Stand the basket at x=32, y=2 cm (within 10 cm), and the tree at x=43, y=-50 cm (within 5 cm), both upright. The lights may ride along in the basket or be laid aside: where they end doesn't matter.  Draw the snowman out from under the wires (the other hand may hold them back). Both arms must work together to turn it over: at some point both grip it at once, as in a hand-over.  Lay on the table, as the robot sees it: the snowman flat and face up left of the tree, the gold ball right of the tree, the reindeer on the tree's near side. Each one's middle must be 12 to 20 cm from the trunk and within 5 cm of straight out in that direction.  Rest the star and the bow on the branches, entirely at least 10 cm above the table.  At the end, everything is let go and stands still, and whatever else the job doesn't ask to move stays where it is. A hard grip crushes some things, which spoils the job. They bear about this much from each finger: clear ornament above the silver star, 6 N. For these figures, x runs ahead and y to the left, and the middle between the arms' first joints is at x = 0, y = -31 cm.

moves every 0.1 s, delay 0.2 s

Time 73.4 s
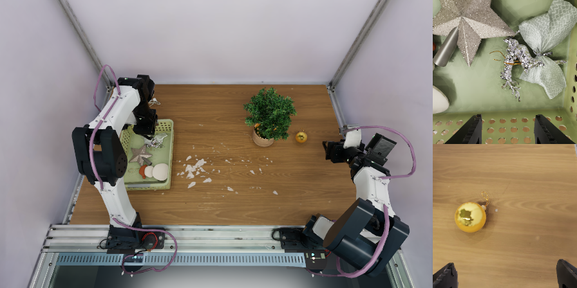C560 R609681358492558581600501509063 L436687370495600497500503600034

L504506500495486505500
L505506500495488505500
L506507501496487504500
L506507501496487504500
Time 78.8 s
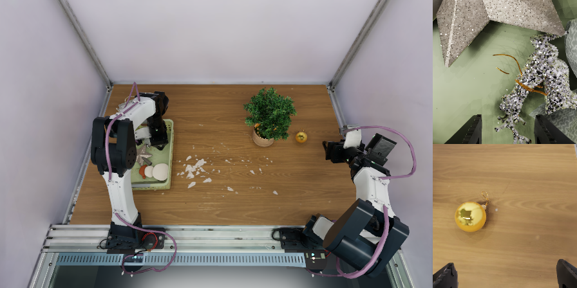C560 R609681358492559581600501509063 L440709369492599489471508595034

L500500499500500500495
L500500500500500500495
L500500500500500500495
L500500500500500500495
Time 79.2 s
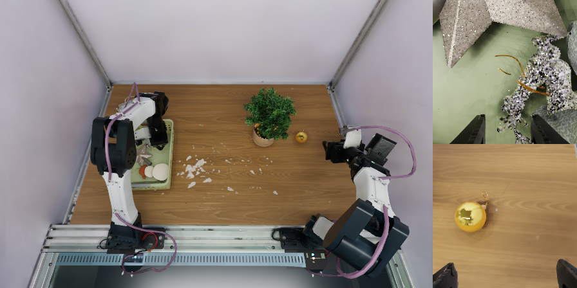C560 R609681358492559581600501509063 L440709369492599489471508595028

L500500500500500500495
L500500500500500500495
L501500500500500500495
L500500500500500500495
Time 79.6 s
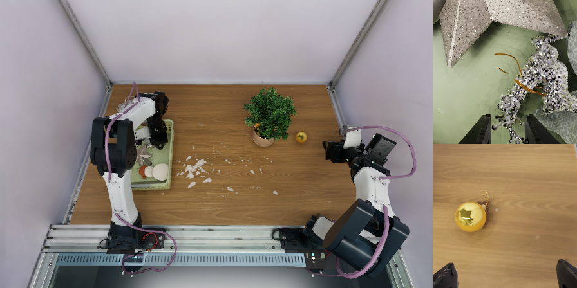C560 R609681358492559581600501509063 L440709369492599489471508595021

L500500500500500500495
L500500500500500500495
L500500500500500500508
hold
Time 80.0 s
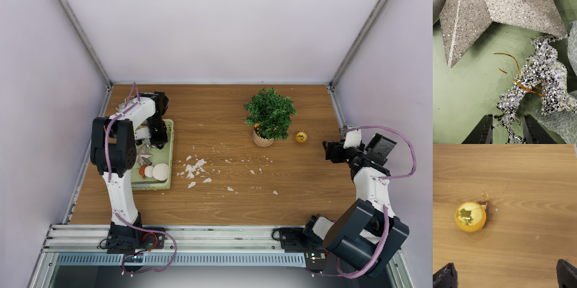C560 R609681358492559581600501509063 L440709369492599489471508595019

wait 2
L504493493
L507487485
L509467483503503499500
L510450484506506499500
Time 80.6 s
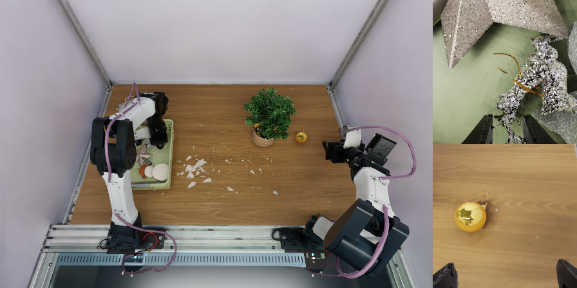C560 R609681358492559581600501509063 L440708368492599489471508595019

L511437487509509498500
L510434487509510498500
L518444486506514499500
L527454487505517499500
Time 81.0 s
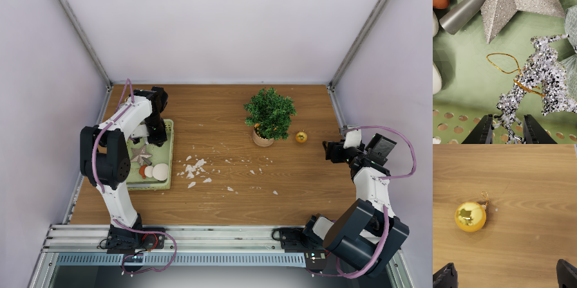C560 R609681358492559581600501509063 L443694364493600498476500597019

L537473484502520499500
L542487483500521500500
L538493486500519500500
L539496488500518500500
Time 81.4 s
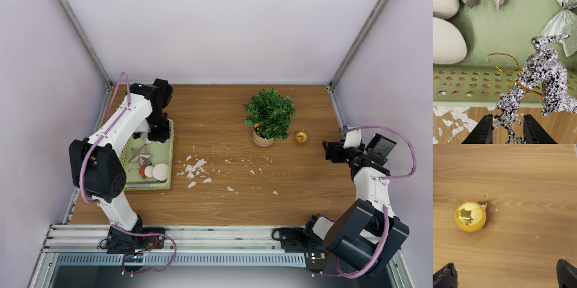C560 R609681358492559581600501509063 L451680359495600506492494600019

L539496488501518499500
L537496489501517499500
L540496489502518499500
L542497490502518498500
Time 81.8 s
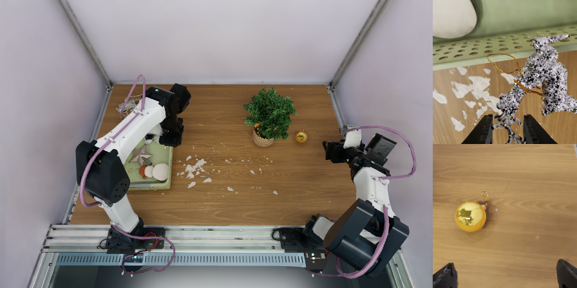C560 R609681358492559581600501509063 L464680354497600506511495599019

L541497492503517498500
L544500494503515498500
L546504497504513498500
L548508499504512498500
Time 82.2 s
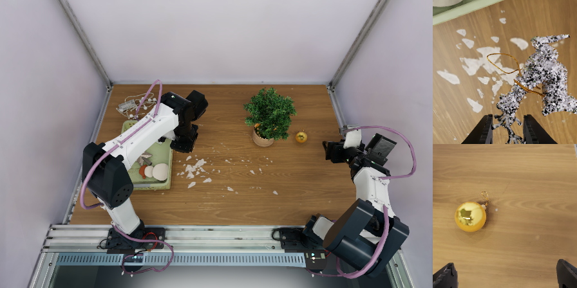C560 R609681358492559581600501509063 L475679348498600506529494595019

L550514500504511498500
L550517502504510498500
L552517503505509497500
L539512506505505497500
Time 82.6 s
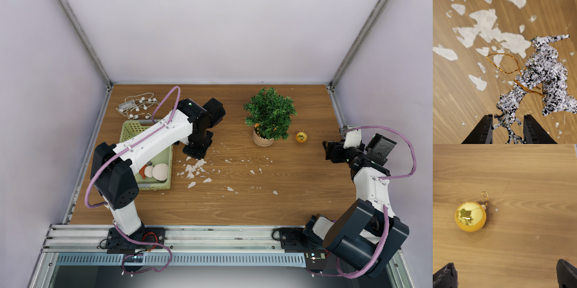C560 R609681358492559581600501509063 L487681344500600508543493590019

L540511506505505497500
L542512505505505497500
L550515504506507497500
L541514504505505498500
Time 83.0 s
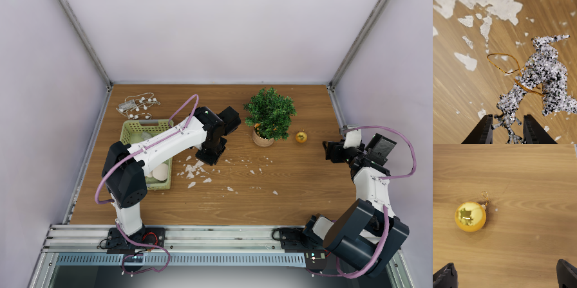C560 R609681358492559581600501509063 L497684341502600509551491586019

L541514503505505498500
L542512505506505498500
L549514505506507497500
L540513505505505498500
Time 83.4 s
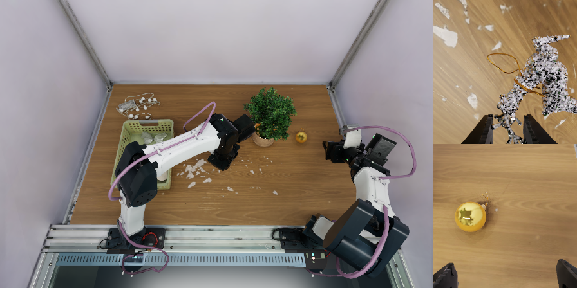C560 R609681358492559581600501509063 L508687339505599511558489581019

L541515502505506498500
L541515502505506498500
L549516502506508498500
L540514503505506498500
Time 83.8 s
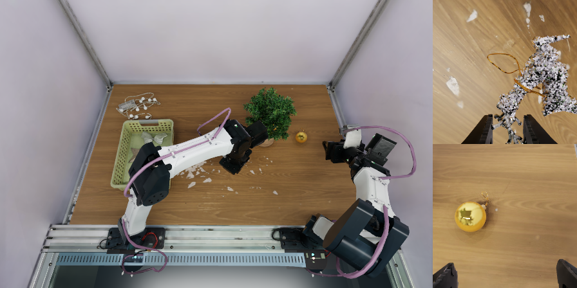C560 R609681358492559581600501509063 L519690337507599512563486576019

L541516501505507498500
L541516501506508498500
L547517501506510498500
L546524501506509498500
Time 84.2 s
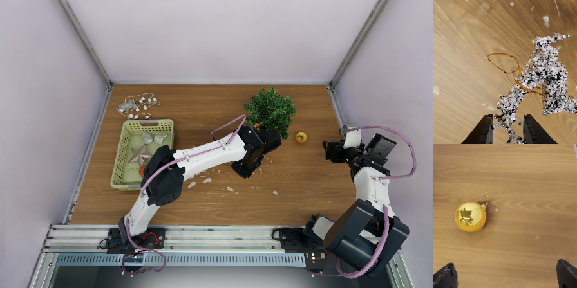C560 R609681358492559581600501509063 L530694335509599514568484571019

L540527500505507499500
L532526502504505499500
L525520506504503499500
L522517508504502499500
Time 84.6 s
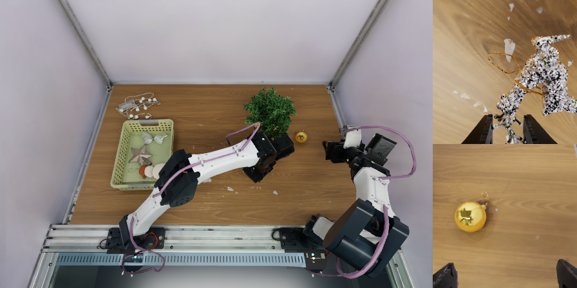C560 R609681358492559581600501509063 L540699333512598515574482565019

L519516507504501499500
L517517506504501499500
L514519505503501499500
L514518505503501499500
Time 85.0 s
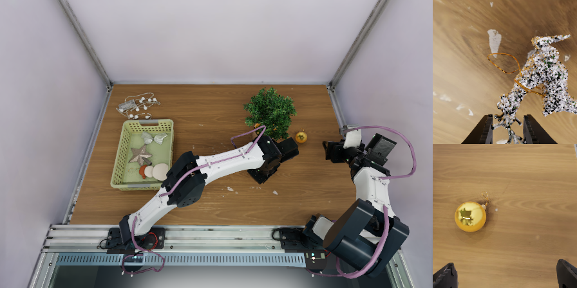C560 R609681358492559581600501509063 L544702334512598515574481564019

L514518506503500499500
L514520505503500499500
L514519505503500499500
L514514505504500499500
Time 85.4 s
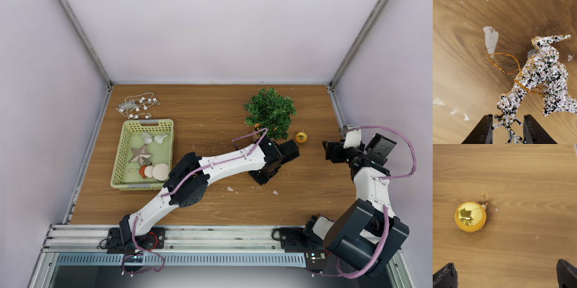C560 R609681358492559581600501509063 L546705334512598515575481564019

L513511505504500499500
L512509506503500499500
L510508506503500498500
L509508506503500499500
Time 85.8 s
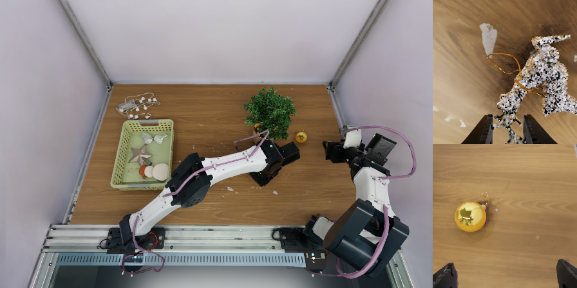C560 R609681358492559581600501509063 L547707333512598515575481563019

L508509505
L507509505
L506506503
L504501502
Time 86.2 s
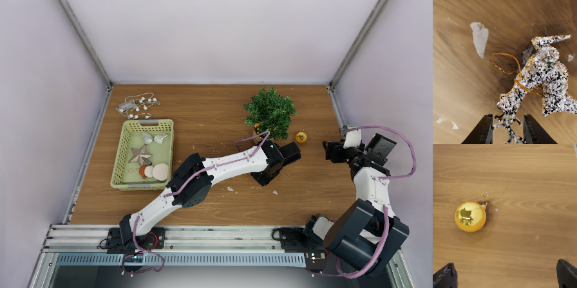C560 R609681358492559581600501509063 L548708334512598517575480563019

L503498501
L501498500
hold
hold
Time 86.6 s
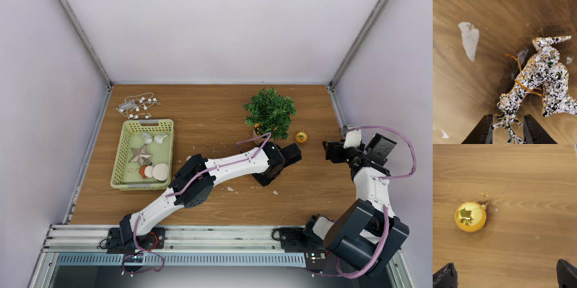C560 R609681358492559581600501509063 L549710335512598518575479563019

hold
L499500500500500500537
L499500500500500500537
L499500500500500500524
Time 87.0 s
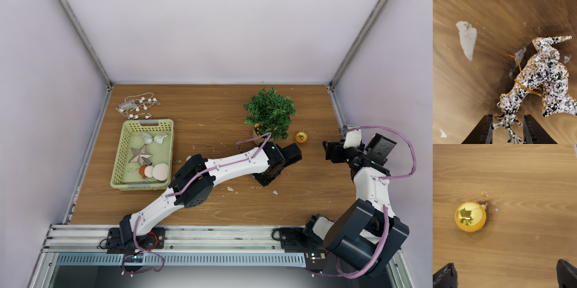C560 R609681358492559581600501509063 L549709335513597518575478563025

hold
hold
hold
L493480496
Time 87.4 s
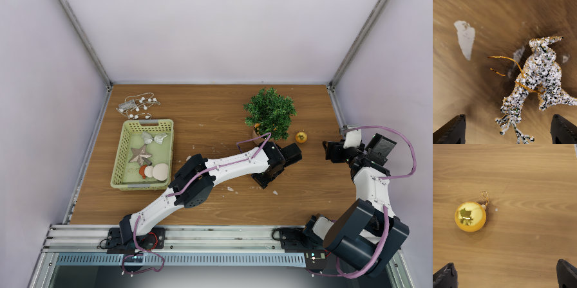C560 R609681358492559581600501509063 L550709335513597518575478563055

L487460493
L473456498501501502500
L462453504502501503500
L455458510503501503500
L452470514503502505500
L448481520503501506500
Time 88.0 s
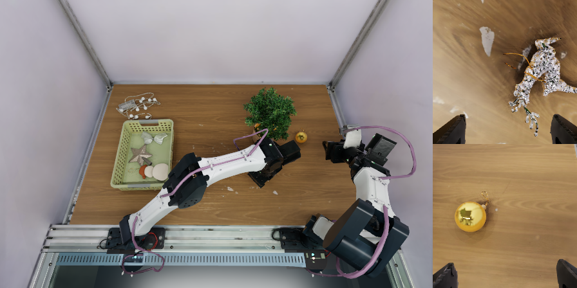C560 R609681358492559581600501509063 L544701334512597519576479561055

L447486521503502507500
L461487515503502505500
L465483516504502503500
L465481516504502502500
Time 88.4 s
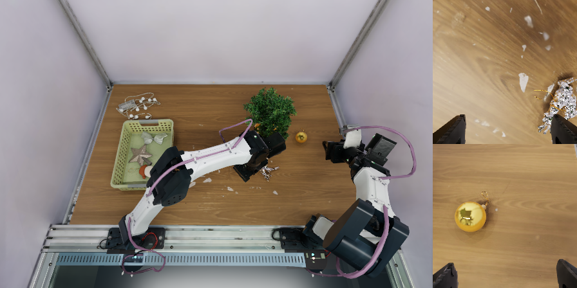C560 R609681358492559581600501509063 L531697337506598520577483561055

L456482518504502503500
L464483517504501502500
L464483518504502502500
L464484517504503502500
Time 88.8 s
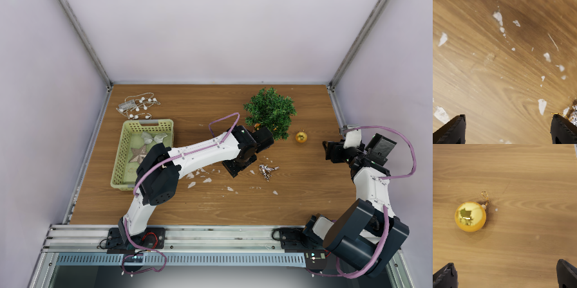C560 R609681358492559581600501509063 L519694341502598522579485559055

L457486517503503504500
L464486516503502503500
L464485516504502503500
L462486515504503504500
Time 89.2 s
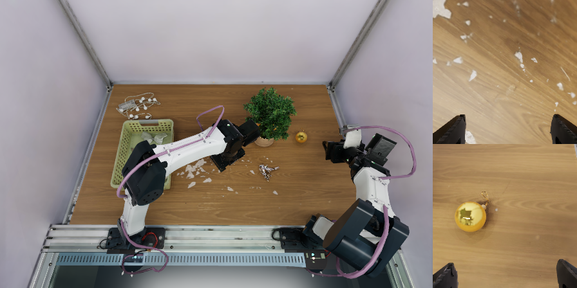C560 R609681358492559581600501509063 L508692345499597524580487558055

L454487515504503505500
L463487515504502503500
L463487516504502503500
L463489515504503504500
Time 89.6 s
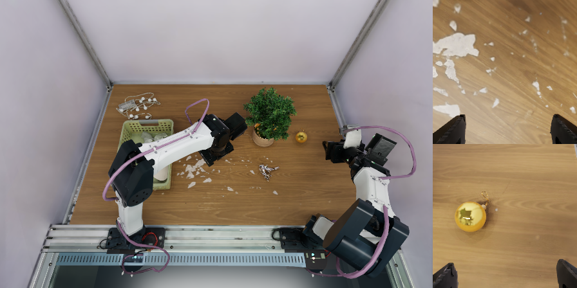C560 R609681358492559581600501509063 L497689349496597526582488557055

L455492516504503505500
L463492514503502504500
L463492515504502504500
L463493516504503504500
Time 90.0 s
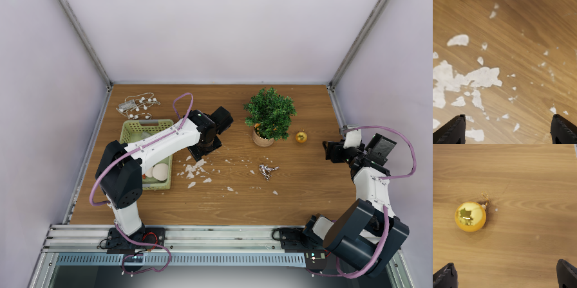C560 R609681358492559581600501509063 L486687353493596528583490556055

L455495516504503505500
L463494514504502504500
L464493515504503504500
L464494516505504504500
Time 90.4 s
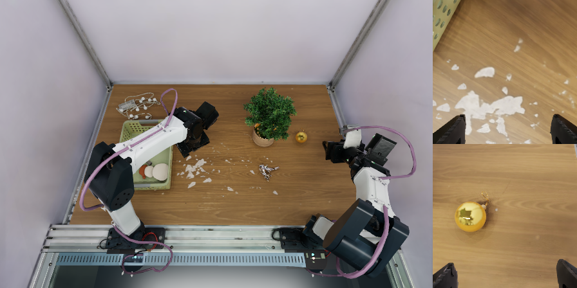C560 R609681358492559581600501509063 L475687357489595529583493555055

L456496517504503504500
L462496515504502504500
L464494516505503504500
L465495516505504504500
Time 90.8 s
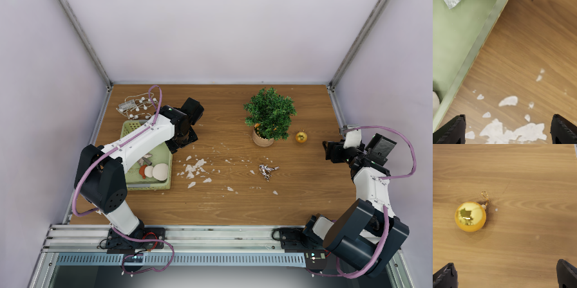C560 R609681358492559581600501509063 L464687361486594531584495554055

L458496517504504505500
L464495515504502504500
L464494515505503504500
L464495515505504504500
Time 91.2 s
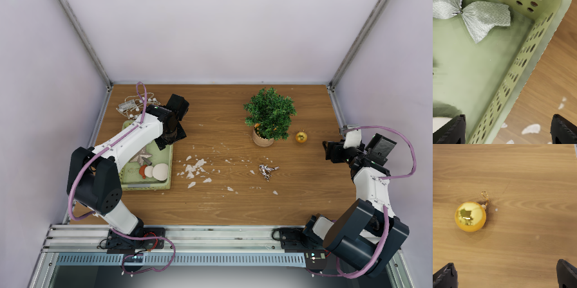C560 R609681358492559581600501509063 L453687365483593533585497552055

L457495517505504505500
L464494516505503504500
L467497516505504504500
L468499516505504504500
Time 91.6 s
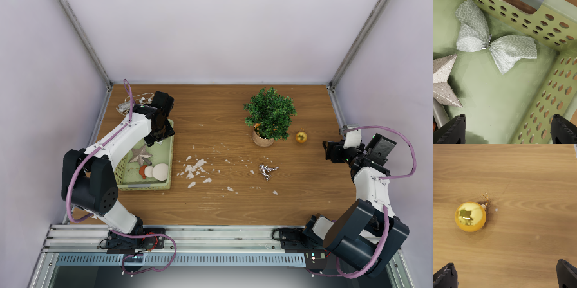C560 R609681358492559581600501509063 L441687369480591535586499551055

L463500517505503504500
L470499514505502503500
L483506512504503502500
L493512510503503501500
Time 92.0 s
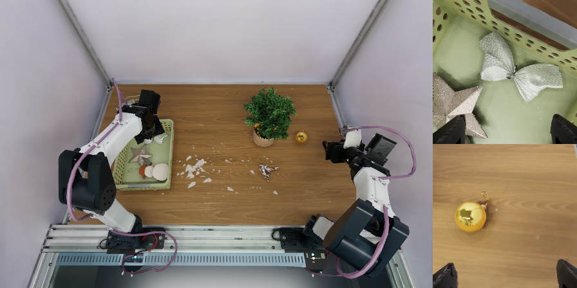C560 R609681358492559581600501509063 L433688372477590537587502550055

L495516509502502500500
L494517509
L494517509
L495516507
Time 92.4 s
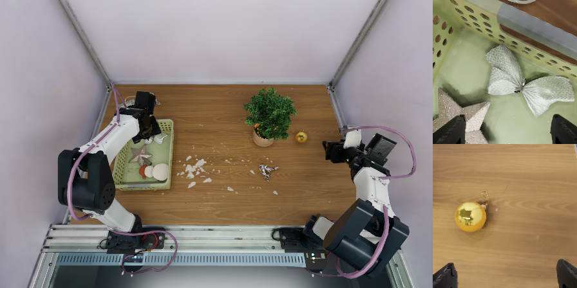C560 R609681358492559581600501509063 L429690374476588540588502548055

L496514507
L497513506
L496513506
L496513505
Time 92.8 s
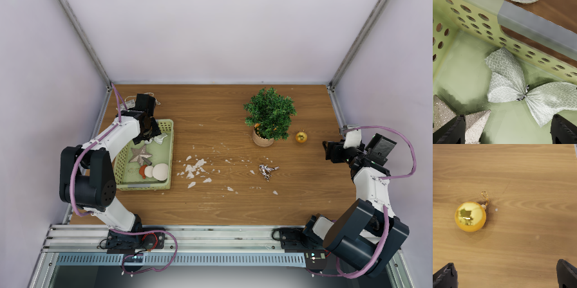C560 R609681358492559581600501509063 L428694375475588540588503548055

L497510505
L497508504
L498506503
L498506503
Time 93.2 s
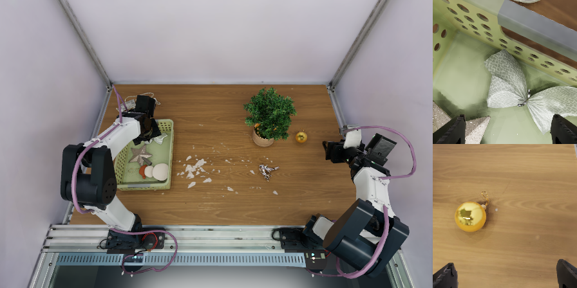C560 R609681358492559581600501509063 L427696376475588540588503548055

L498506502
L498506502
L499505501
L500504501
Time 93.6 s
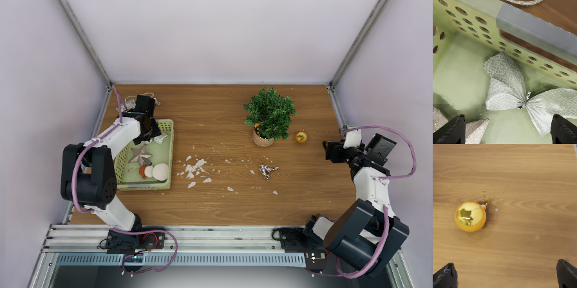C560 R609681358492559581600501509063 L427696376475588541588502548055

hold
hold
hold
hold
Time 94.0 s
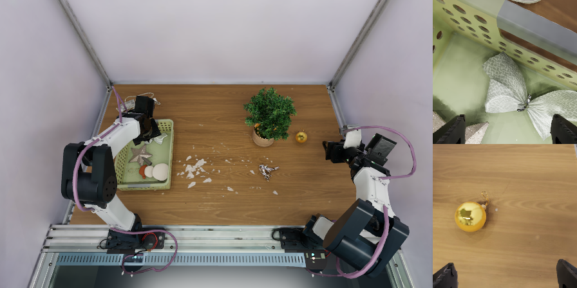C560 R609681358492559581600501509063 L427697377477588541588501548055

hold
L497512502500498500500
L496521504500495500500
L495528505500494500500
L495525506501493500500
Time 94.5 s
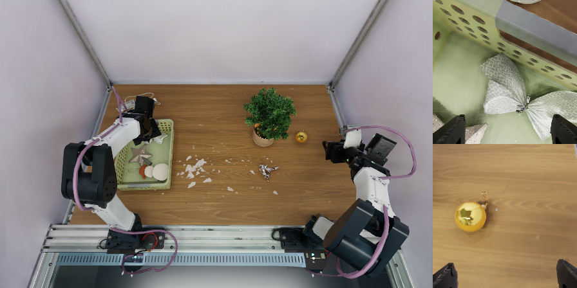C560 R609681358492559581600501509063 L426699377477588540588501548055

L494516509503494500500
L493509511504495501500
L493506511504496501500
L494505508503496501500
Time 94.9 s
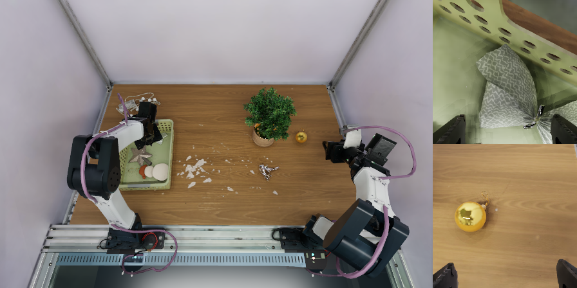C560 R609681358492559581600501509063 L426708377476590537586502550055

L495505507503497501500
L495505506502497501500
L495506506502497501500
L495505505501498501500
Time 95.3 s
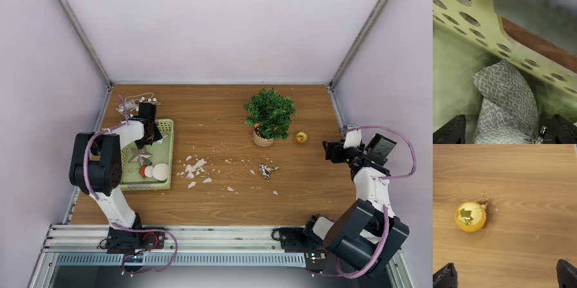C560 R609681358492559581600501509063 L425710379476589538586501551055

L496502504
L497500502
L498500500
L498500500
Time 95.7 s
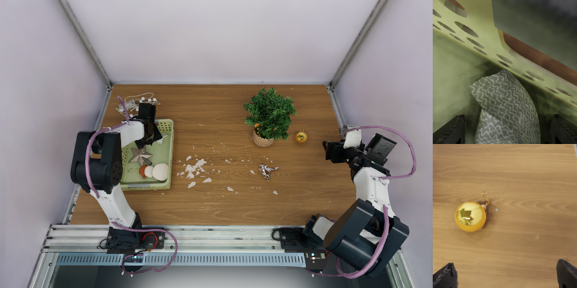C560 R609681358492559581600501509063 L424712381475589540585500552055

L498500500
L498500500
L498500500
L498500500
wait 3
L499500499500499500483
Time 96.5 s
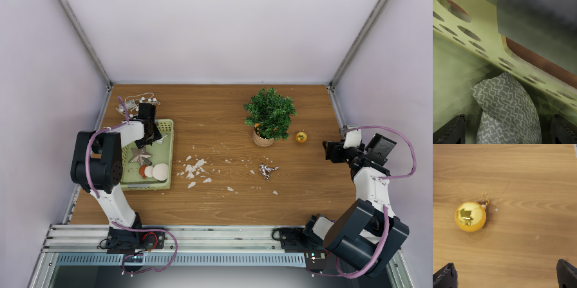C560 R609681358492559581600501509063 L424712381475588540585501553055

L500500499500499500483
L500500499500500500489
hold
hold
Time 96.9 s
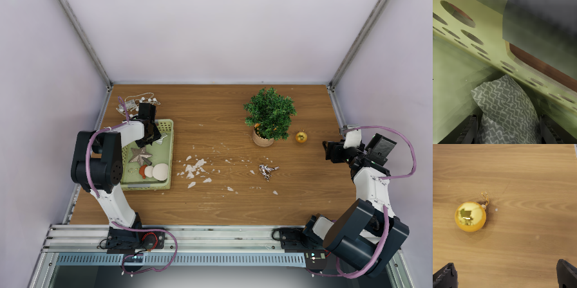C560 R609681358492559581600501509063 L423712381474588540585501553039

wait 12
L505482492
L509463486
L513445480
L516430482
L518424485504499500500
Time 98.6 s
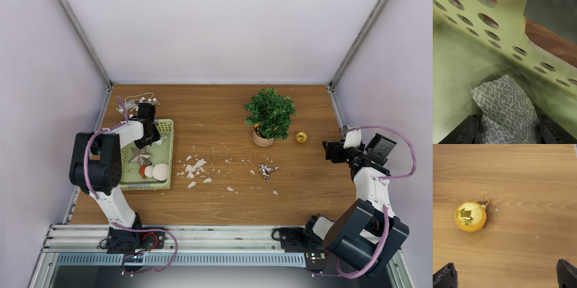C560 R609681358492559581600501509063 L423711379474589537584503553039

L518424487504499500500
L512446490503498500500
L507468493
L502485496
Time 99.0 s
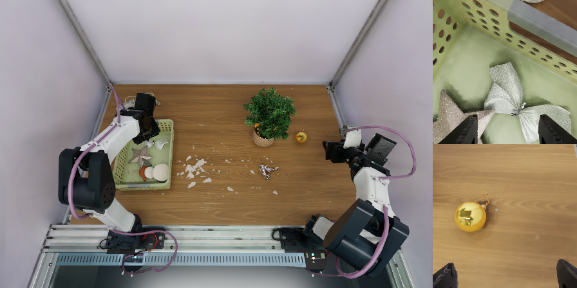C560 R609681358492559581600501509063 L428689373475588539585501552039

L502490501
L503488505503499500500
L503487507504499500500
L504487508505500500500
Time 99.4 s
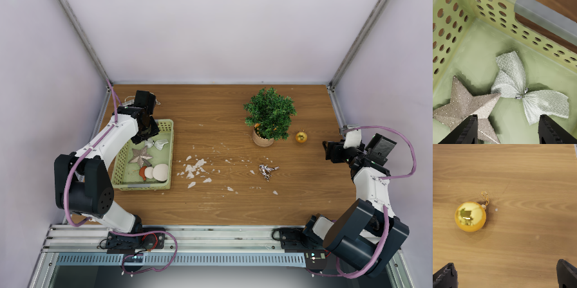C560 R609681358492559581600501509063 L429686370474589536585503553039

L503490507504500500500
L502494504
L501496504
L500497503
